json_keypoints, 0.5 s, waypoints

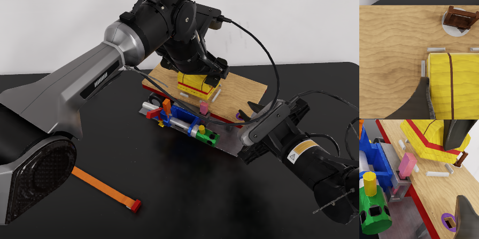R 379 -102 130, 87 42 -25, 48 -76 44, 16. L 470 -12 143, 38 -24 -89, -52 -85 1, 72. Camera 14 19 567, 62 2 -78, -1 -100 -3
{"right": {"points": [273.5, -152.5, 159.6, 369.7, -88.8, 122.1, 387.3, -116.2, 138.1]}, "left": {"points": [424.7, 16.8, 250.0, 446.6, -50.9, 143.1, 494.2, 27.5, 142.5]}}

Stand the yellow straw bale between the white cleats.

{"right": {"points": [273.6, -152.5, 159.6, 369.9, -88.8, 122.3, 387.4, -116.1, 138.2]}, "left": {"points": [426.3, 14.9, 246.2, 464.1, -36.8, 141.6, 489.9, 7.0, 141.6]}}
